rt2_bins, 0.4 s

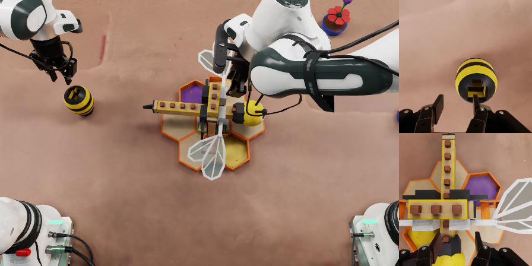R 369 -61 224, 1 26 -97, 100 -8 -1, 52. L 430 463 164, -26 8 -96, -26 -97 -1, 46. Camera -89 19 1042, 36 1 -93, 0 -100 -2

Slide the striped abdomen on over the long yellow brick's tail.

0 128 128 128 128 128 128 105 123 129 108 128 128 126 121
